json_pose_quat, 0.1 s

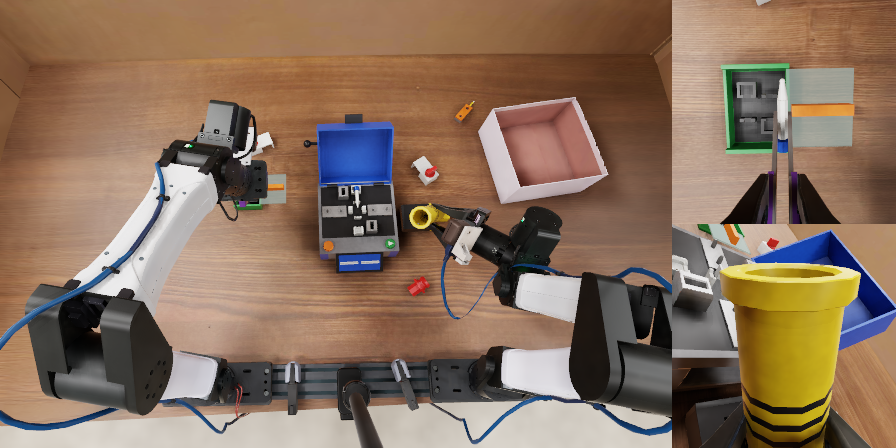R 302 -165 94, 59 77 -24, 72 -37 59, 34. L 360 194 117, 31 0 -95, 1 -100 0, 15. Camera 63 31 787, 31 -1 -95, -1 -100 0
{"right": {"position": [0.302, -0.165, 0.094], "rotation": [0.080, -0.557, -0.557, -0.611], "gripper": 0.034}, "left": {"position": [0.360, 0.194, 0.117], "rotation": [0.001, 0.988, 0.003, 0.157], "gripper": 0.015}}

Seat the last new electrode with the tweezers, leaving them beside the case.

{"right": {"gripper": 0.022}, "left": {"position": [0.347, 0.150, 0.144], "rotation": [0.006, 0.986, 0.009, 0.168], "gripper": 0.012}}
